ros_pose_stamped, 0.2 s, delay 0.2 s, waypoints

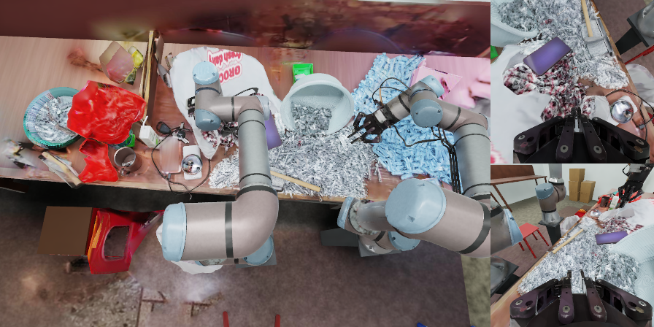R 362 -160 163, -23 60 -76, 93 36 0, 20. L 487 350 154, -4 -3 -100, -83 55 2, 6. Camera 10 283 1208, 27 -2 -96, -9 -100 0
right_pose: {position: {x: 0.3622, y: -0.1600, z: 0.1633}, orientation: {x: -0.531, y: -0.774, z: -0.195, w: 0.283}}
right_gripper: {position: 0.0202}
left_pose: {position: {x: 0.4875, y: 0.3499, z: 0.1536}, orientation: {x: 0.473, y: -0.881, z: 0.001, w: 0.025}}
left_gripper: {position: 0.0064}

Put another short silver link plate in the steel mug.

right_pose: {position: {x: 0.3625, y: -0.1593, z: 0.1633}, orientation: {x: -0.531, y: -0.775, z: -0.194, w: 0.283}}
right_gripper: {position: 0.0199}
left_pose: {position: {x: 0.4842, y: 0.5410, z: 0.1636}, orientation: {x: 0.667, y: -0.745, z: 0.000, w: 0.012}}
left_gripper: {position: 0.0049}
